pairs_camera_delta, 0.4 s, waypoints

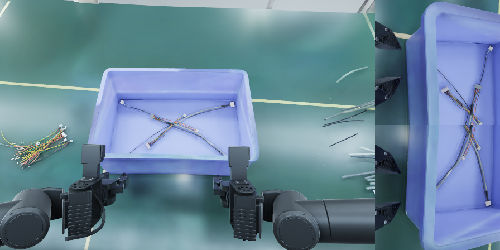R 126 161 750, 1 -5 100, 100 -1 -1, 47. L -216 156 756, 2 -6 100, 100 4 -2, 47. Camera 834, 0 -47 -88

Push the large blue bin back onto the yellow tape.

R: position x=+0 y=+4 z=+12 rotation rx=+0.6 ry=+0.3 rz=+1.5 grip=+1 | L: position x=+3 y=+4 z=+10 rotation rx=+0.5 ry=+0.0 rz=-1.2 grip=-1
